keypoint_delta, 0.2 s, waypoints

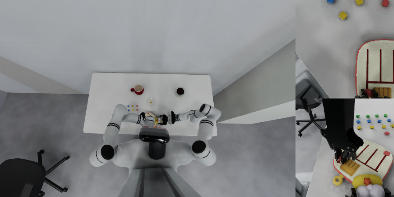R 103 1239 192, -70 71 1, 1 0 100, 53. L 16 1233 139, 3 100 0, 64 -2 77, 13. Camera 1264, 0 95 30, 100 0 0

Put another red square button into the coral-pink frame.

R500500500500500506500500494 L494500505491500490507499509
